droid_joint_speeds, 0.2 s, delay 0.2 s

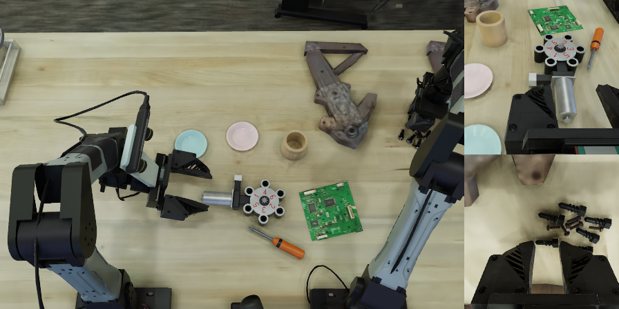R joints -23 142 129 -78 0 85, 442 -427 13, -1 1 -100, -95 31 1, 30. L joints 2 103 50 -58 71 112, 232 78 87, -8 -95 -31, -100 9 1, 58. Camera -14 7 893, 38 1 -93, 1 -100 -1

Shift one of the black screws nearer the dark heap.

[-0.01, -0.01, 0.01, -0.01, 0.00, -0.01, 0.51, 0.00, 0.00, 0.00, 0.00, 0.00, 0.00, 0.37]
